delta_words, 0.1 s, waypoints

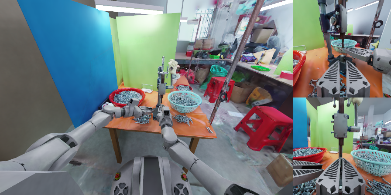R 120 484 702, 1 4 100, 100 -1 -1, 6. L 39 506 685, 81 30 50, 52 0 -85, 25. Base. Camera 594, 0 50 87, 100 0 0

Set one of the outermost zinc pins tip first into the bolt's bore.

R down 1 away 12 tipnear 1 close 6 L right 1 near 1 tipaway 0 open 1 B500500500
